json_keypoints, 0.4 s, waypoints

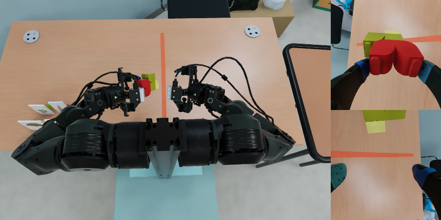R 278 -54 199, 57 55 -61, 77 -8 64, 92. L 264 83 211, 51 -60 -61, -79 -5 -61, 64. Camera -99 -1 912, 37 -1 -93, -3 -100 0
{"right": {"points": [209.9, -120.1, 272.6, 235.2, -49.9, 163.1, 321.2, -58.9, 234.9]}, "left": {"points": [202.7, 155.2, 284.0, 231.1, 80.8, 185.0, 296.9, 84.7, 236.2]}}

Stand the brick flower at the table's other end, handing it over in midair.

{"right": {"points": [212.8, -113.2, 272.0, 239.5, -46.3, 160.8, 325.2, -54.8, 233.1]}, "left": {"points": [207.3, 143.1, 282.2, 246.7, 67.3, 195.3, 280.2, 66.3, 221.9]}}
